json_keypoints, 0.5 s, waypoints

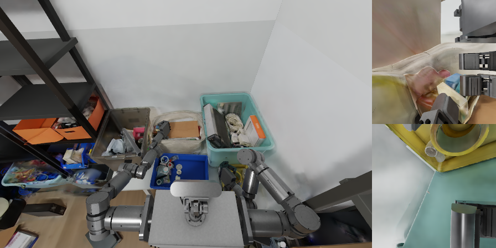R 330 -284 166, 34 -77 -54, -94 -32 -13, 121, tips -61 -30 152, -102 -168 146, -78 -189 143, -6 -90 63. L 753 319 151, 25 84 -47, 97 -21 15, 18, tips -59 93 118, -56 113 112, -33 138 122, -11 105 33. Camera -111 8 1214, 66 5 -75, 3 -100 -3
{"right": {"points": [289.7, -191.2, 230.3, 396.4, -261.7, 175.4, 264.0, -306.2, 156.4], "thumb": [-60.7, -30.4, 151.6], "index": [-101.7, -167.9, 146.2], "middle": [-77.6, -188.8, 142.6], "ring": [-5.7, -89.9, 63.3]}, "left": {"points": [722.0, 217.6, 207.7, 771.1, 314.9, 153.9, 734.0, 322.8, 148.0], "thumb": [-59.5, 93.5, 117.9], "index": [-56.2, 113.4, 112.5], "middle": [-32.9, 138.4, 121.9], "ring": [-11.0, 104.9, 32.7]}}

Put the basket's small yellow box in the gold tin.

{"right": {"points": [289.8, -191.1, 230.4, 397.1, -261.3, 175.3, 263.3, -306.5, 156.5], "thumb": [-59.9, -31.2, 151.3], "index": [-101.1, -167.2, 146.3], "middle": [-77.0, -187.9, 142.8], "ring": [-5.6, -90.1, 63.9]}, "left": {"points": [721.1, 216.4, 205.3, 771.2, 313.5, 151.4, 730.9, 322.0, 145.4], "thumb": [-59.5, 93.8, 117.5], "index": [-56.3, 113.6, 112.6], "middle": [-32.8, 138.1, 121.8], "ring": [-11.1, 104.9, 32.3]}}
